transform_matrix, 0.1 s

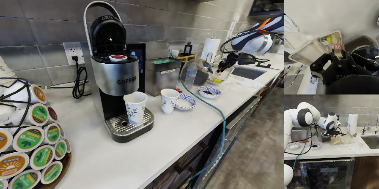R 719 -380 116, 42 -11 -90, 26 96 1, 36. Camera 333 618 379, 72 -49 -50, -55 -84 3
matrix: -0.868 0.265 0.421 0.719 0.243 0.964 -0.106 -0.380 -0.433 0.011 -0.901 0.116; gripper: 0.036

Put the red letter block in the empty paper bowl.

matrix: -0.881 0.258 0.396 0.649 0.234 0.966 -0.109 -0.315 -0.410 -0.003 -0.912 0.133; gripper: 0.000
